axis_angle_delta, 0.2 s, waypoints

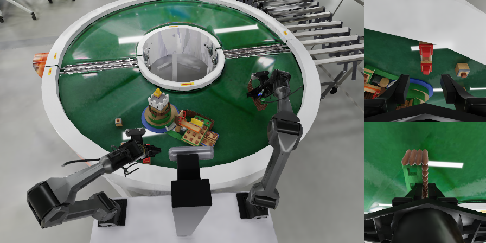R 492 -403 144, 35 2 -94, -19 98 -5, 9. L 210 166 123, 41 -1 -91, -4 100 -3, 51. Camera -181 28 920, 57 -4 -82, -5 -100 1

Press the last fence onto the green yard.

right position: -0.6 3.8 2.2; rotation: -0.13 -0.40 0.91 3.8; gripper: 0.0
left position: 0.0 0.0 0.0; gripper: 5.1
